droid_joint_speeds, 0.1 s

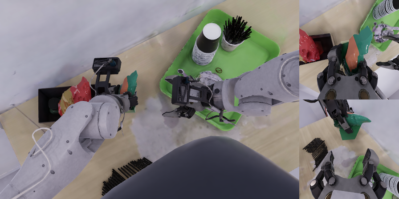R joints -162 39 106 -109 -12 8 -35, 366 -160 180, 51 72 -47, 82 -58 1, 94. L joints 26 -73 -8 -85 11 30 -44, 428 -72 170, 28 -44 -86, -52 -82 25, 36. Camera 183 -3 1096, 21 -12 -97, -50 -86 0

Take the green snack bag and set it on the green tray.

[0.00, 0.00, 0.00, 0.00, 0.00, 0.00, 0.00, 0.22, -0.01, -0.12, 0.05, -0.01, 0.05, 0.11, -0.03, 0.75]
